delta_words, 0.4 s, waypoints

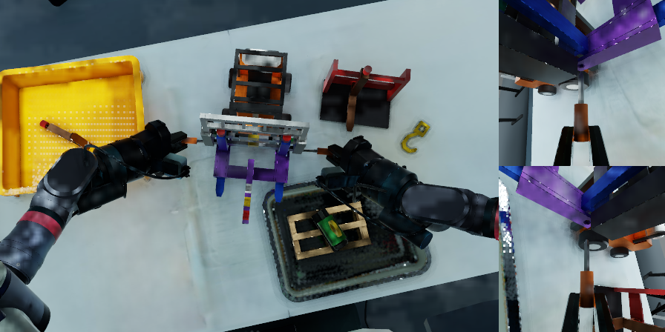R 188 903 218, -58 58 57, 5 -68 73, 13. L -154 903 248, 70 55 45, -6 68 -73, 14. Camera 992, 0 98 21, 100 0 0

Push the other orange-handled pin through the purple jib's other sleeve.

R left 13 up 1 cw 1 close 13 L right 2 near 1 tipleft 1 close 14
